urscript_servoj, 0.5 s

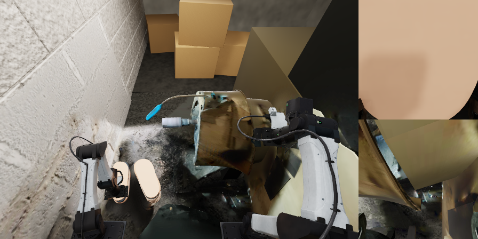R joints -13 78 97 -83 -5 -10, 276 -361 648, 44 -1 -90, -3 -100 0, 98. L joints 12 163 49 25 -1 3, 226 359 59, 2 1 -100, 15 -99 -1, 92. Camera -81 0 1170, 66 -2 -75, 0 -100 3
servoj([-0.2314, 1.3567, 1.6884, -1.4565, -0.0877, -0.1824]) # right
rq_move(0) # right
servoj([0.2090, 2.8444, 0.8494, 0.4420, -0.0088, 0.0566]) # left
rq_move(15) # left

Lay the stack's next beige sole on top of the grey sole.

servoj([0.2131, 2.8793, 0.8537, 0.4652, 0.0075, 0.0653]) # left
rq_move(121) # left
